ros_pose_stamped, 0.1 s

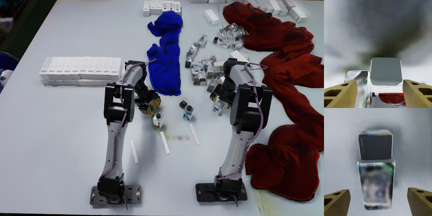R 401 -275 53, -4 0 -100, -60 -80 2, 62. L 382 58 34, -41 -44 -80, 77 -64 -4, 49. Camera -109 31 867, 52 -1 -86, -2 -100 0
right_pose: {position: {x: 0.4007, y: -0.2747, z: 0.0533}, orientation: {x: 0.947, y: -0.319, z: -0.019, w: 0.004}}
right_gripper: {position: 0.0618}
left_pose: {position: {x: 0.3818, y: 0.0584, z: 0.0343}, orientation: {x: 0.857, y: 0.407, z: -0.293, w: 0.117}}
left_gripper: {position: 0.0486}

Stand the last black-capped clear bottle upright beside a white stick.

right_pose: {position: {x: 0.4043, y: -0.2757, z: 0.0275}, orientation: {x: 0.947, y: -0.323, z: -0.010, w: -0.002}}
right_gripper: {position: 0.0620}
left_pose: {position: {x: 0.3774, y: 0.0668, z: 0.0844}, orientation: {x: 0.853, y: 0.409, z: -0.281, w: 0.162}}
left_gripper: {position: 0.0501}
